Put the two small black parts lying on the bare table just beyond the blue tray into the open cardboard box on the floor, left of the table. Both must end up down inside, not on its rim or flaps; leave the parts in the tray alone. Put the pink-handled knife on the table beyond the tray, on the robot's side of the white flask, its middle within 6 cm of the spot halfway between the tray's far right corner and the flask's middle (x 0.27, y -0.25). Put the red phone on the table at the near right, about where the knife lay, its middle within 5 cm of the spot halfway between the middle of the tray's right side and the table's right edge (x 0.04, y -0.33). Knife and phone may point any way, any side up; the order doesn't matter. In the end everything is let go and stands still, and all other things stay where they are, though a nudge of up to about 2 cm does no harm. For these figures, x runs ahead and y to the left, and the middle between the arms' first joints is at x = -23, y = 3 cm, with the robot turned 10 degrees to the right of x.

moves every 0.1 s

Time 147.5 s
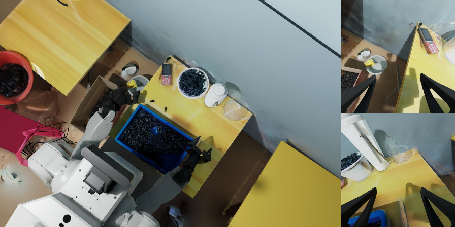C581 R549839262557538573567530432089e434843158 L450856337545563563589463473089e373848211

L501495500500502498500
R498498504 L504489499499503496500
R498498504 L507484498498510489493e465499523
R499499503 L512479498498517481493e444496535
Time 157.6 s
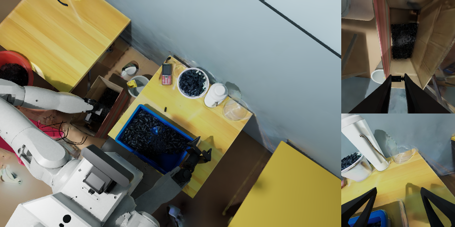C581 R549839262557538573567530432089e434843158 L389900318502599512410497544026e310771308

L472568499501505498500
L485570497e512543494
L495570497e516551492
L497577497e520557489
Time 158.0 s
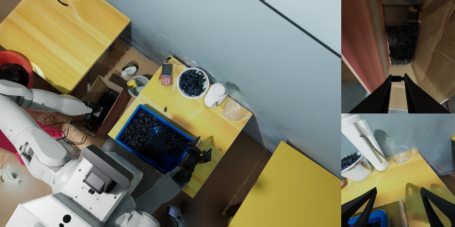C581 R549839262557538573567530432089e434843158 L385918319505599512412498547026e313779308

L488591495e525564487
L485598490e529568484
L492592486e532566483
L496584492e534561482
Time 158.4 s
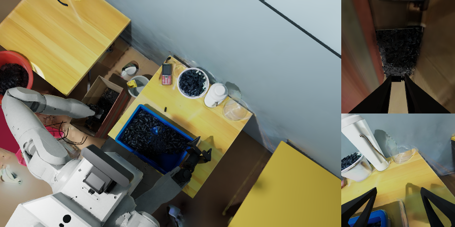C581 R549839262557538573567530432089e434843158 L380948319503599512412497547026e322800304

L499576495e535557481
L498571498e536553480
L501557498e532543482
L502545495e528535484
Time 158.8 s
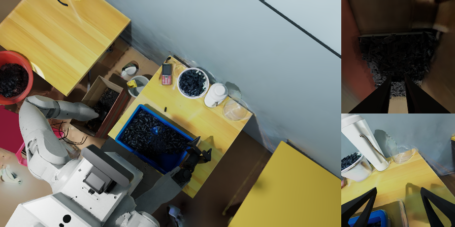C581 R549839262557538573567530432089e434843158 L378969319504599512412497547026e332816299

L504526496
L505513498
L501505503500501499518
L498502504501500500518
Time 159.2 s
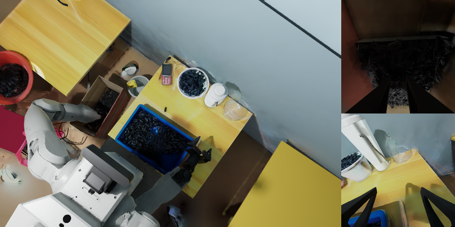C581 R549839262557538573567530432089e434843158 L380976318505599511412499548036e338822296

L499500502501500500512
hold
hold
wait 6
L500492500
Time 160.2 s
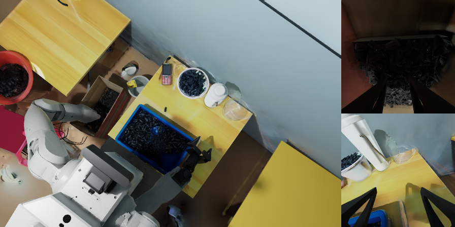C581 R549839262557538573567530432089e434843158 L380976318505599512412498548042e338822296

L500485500
L502467501
L502454503
L502444503
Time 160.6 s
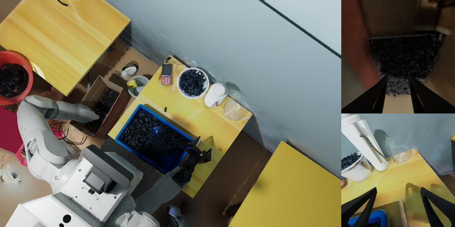C581 R549839262557538573567530432089e434843158 L381963316505599512412498548042e329812299

L502441506
L502439505
L504438502
L504436501
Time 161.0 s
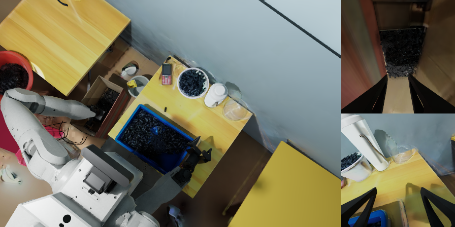C581 R549839262557538573567530432089e434843158 L382940317504599513412498548042e318796304

L504434502
L504431502
L505430502499500500500
L512429501495499502500
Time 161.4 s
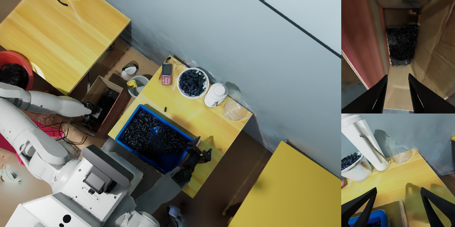C581 R549839262557538573567530432089e434843158 L384913316503599511412498547042e310779305

L518429501493498503500
L531430501489497504500
L539434498486497505500
L545436497485496505500
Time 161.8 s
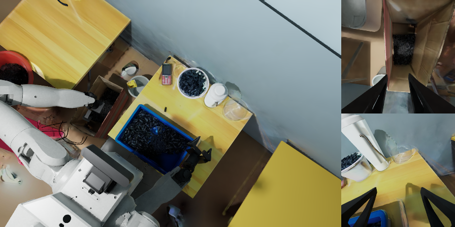C581 R549839262557538573567530432089e434843158 L392890316495600496410497543042e308769307

L548437498486496505500
L549438497487497504495
L551438497488497503495e522520515
L551440497491497502500e526523516
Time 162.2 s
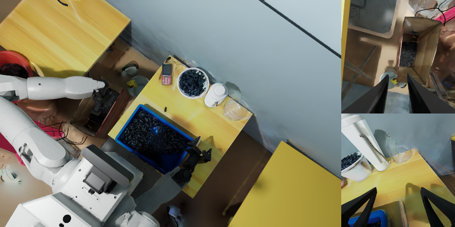C581 R549839262557538573567530432089e434843158 L409864316488597478407496536037e315773313

L550445491491496503500
L552461486493497502500
L560468494498497500500
L561479497500497498500
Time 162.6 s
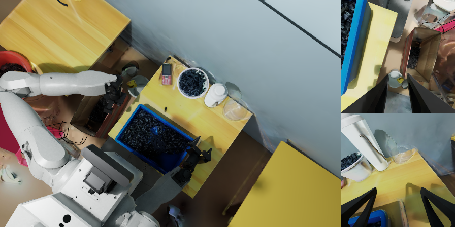C581 R549839262557538573567530432089e434843158 L430846313485594469405494531037e331784321

L557488495500497499500e550516523
L556494495501498498500e551510523
L559494497503497499500e554507523
L567492501506497497495e560509522
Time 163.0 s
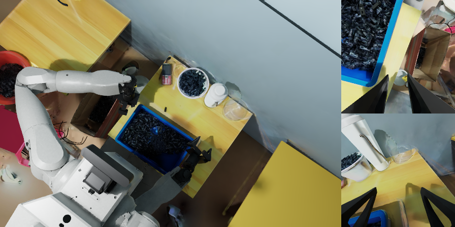C581 R549839262557538573567530432089e434843158 L445846312485594469404494526037e345789328

L570493497506498496495e562508520
L567497494507498496500
L564498495508498496500
L563500496508497495500e556498512
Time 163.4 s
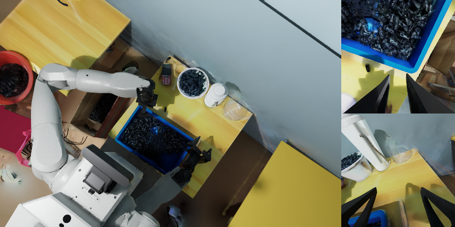C581 R549839262557538573567530432089e434843158 L473845311492598480402496521032e370793334

L562503493508497495500e556492511
L558507497509497495500
L555511499509498495500
L534518495505500497500e532499501
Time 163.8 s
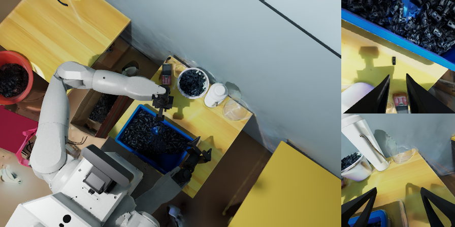C581 R549839262557538573567530432089e434843158 L493847312499600491401500516032e386793336

L515525492e518496501
L502516498
L503504505
L503499502
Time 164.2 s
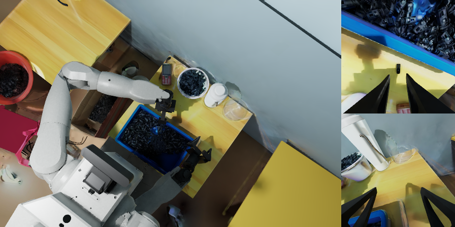C581 R549839262557538573567530432089e434843158 L496855309498600491401500517032e391793336

L502499500e502494503
Le502495503
L501498501
hold
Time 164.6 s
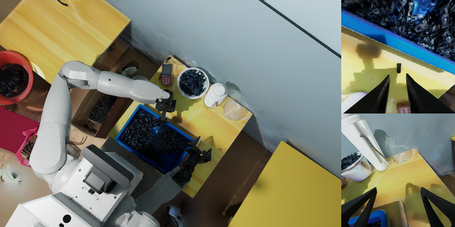C581 R549839262557538573567530432089e434843158 L496855309499600492401500517032e391792336

hold
L501502499500500500495
L500505500500500500495
L499511501500501500494
L498518501e501499501
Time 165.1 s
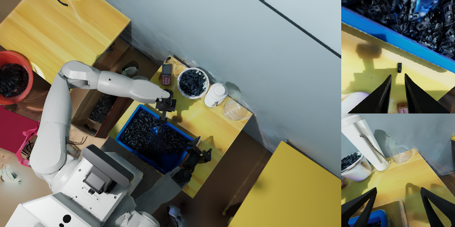C581 R549839262557538573567530432089e434843158 L497857310500600492401501516025e391792336

L497521500e501500500
L497519500500502501500
L501511500
L501509499
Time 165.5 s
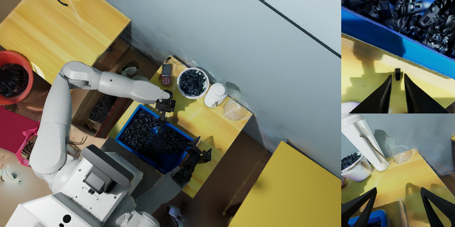C581 R549839262557538573567530432089e434843158 L496863310499600492402500517024e391792336

L500506498
L499506498
L499504498500501500494
L500503499500501500494
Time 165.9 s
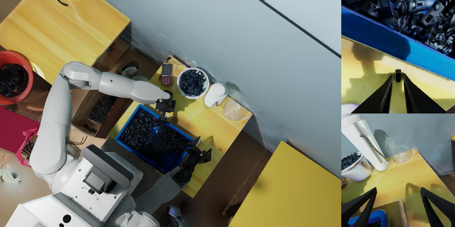C581 R549839262557538573567530432089e434843158 L496864310499600492402500517022e391793336

L499502499500501500490
L499503499500501500493
L499502498
hold
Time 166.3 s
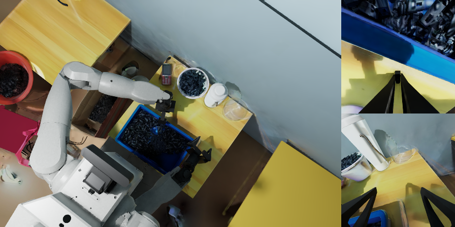C581 R549839262557538573567530432089e434843158 L496865310499600492402500518011e391793336

hold
hold
L500500500500500500495
L500500500500500500495
L500500500500500500495
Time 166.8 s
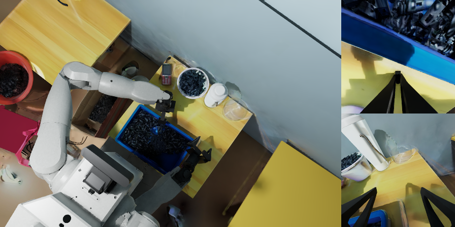C581 R549839262557538573567530432089e434843158 L496865310499600492402500518009e391793336

L500500500500500500495
L500500500500500500495
L500494501500500500504
L500488501
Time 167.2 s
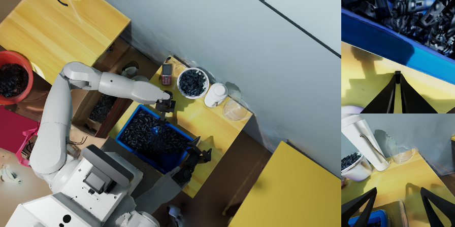C581 R549839262557538573567530432089e434843158 L496865310498600492402500518009e391792336

L501477502
L503467502
L504469505
L502476505
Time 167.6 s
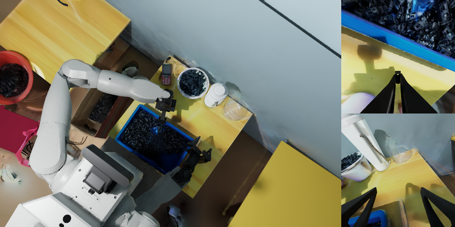C581 R549839262557538573567530432089e434843158 L497856310499600492402501520009e392789337

L500488502
L499496500e500493503
Le501495502
L500498501
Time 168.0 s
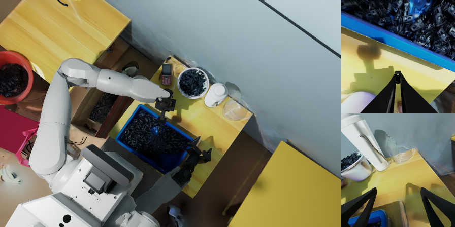C581 R549839262557538573567530432089e434843158 L496854310498600492402500520009e391788338

L501496502
L501496502
L501498501
hold
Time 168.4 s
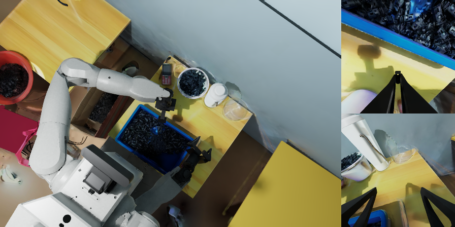C581 R549839262557538573567530432089e434843158 L496853310499600492402500519009e391787338

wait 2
L494495502504504498500
L489491504507507496500
L475487510515514494500
L463485515521519493500
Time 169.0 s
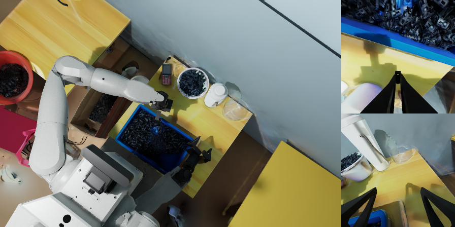C581 R549839262557538573567530432089e434843158 L491849312505600506405503532009e384783340

L449485517525516495500
L443486519526510497500
L435492517524501502500e444501490
L430497514521495504500e445510484
